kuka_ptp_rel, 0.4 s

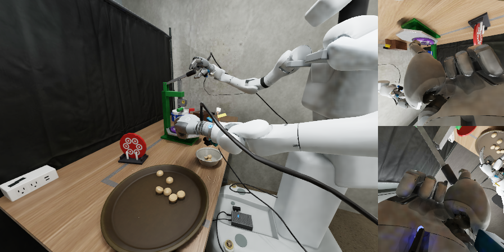R joints -21 -45 -22 -98 -35 46 0, 546 -1 437, 32 77 -55, -35 -45 -82, 45, tips -24 -129 246, -20 -184 246, -3 -140 142, 17 -141 135, 35 -148 125. L joints 84 66 2 -115 15 -3 18, 501 231 167, 40 -50 -77, 92 21 34, 94, tips -73 113 223, -75 225 223, -30 149 127, -9 151 124, 10 157 116. Camera 279 780 407, 33 -88 -34, -94 -35 -1

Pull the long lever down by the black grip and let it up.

R: PTP_REL {A1 -1.38, A2 -5.07, A3 3.43, A4 -1.65, A5 5.70, A6 1.76, A7 1.28}
R: GRIP(47.7)
L: GRIP(95.3)
